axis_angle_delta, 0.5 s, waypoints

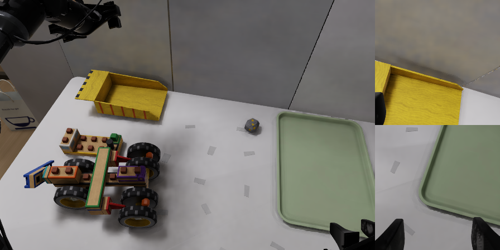R 195 -242 215, 67 23 -70, 32 -95 0, 51. L 527 335 307, 72 -2 -69, 24 -93 28, 89. Camera -20 -9 693, 61 14 -78, 22 -97 0

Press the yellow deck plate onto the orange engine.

right rotation: 0.63 0.61 0.48 0.1; gripper: 5.1
left position: -3.5 2.7 -7.9; rotation: 0.58 0.34 -0.74 37.0; gripper: 8.9
